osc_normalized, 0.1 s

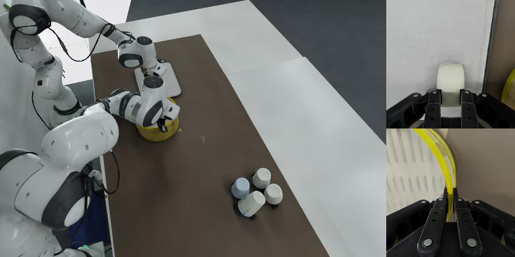R 446 39 110, -1 12 -99, 9 -99 -12, 9. L 472 358 28, -1 0 -100, 1 -100 0, 25. Camera 396 -576 1003, 18 53 -83, 95 -32 0

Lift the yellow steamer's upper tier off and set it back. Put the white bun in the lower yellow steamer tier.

[0.001, -0.001, 0.016, 0.000, 0.000, 0.000, 1.00, 0.002, 0.000, 0.001, 0.000, 0.000, 0.000, 1.00]
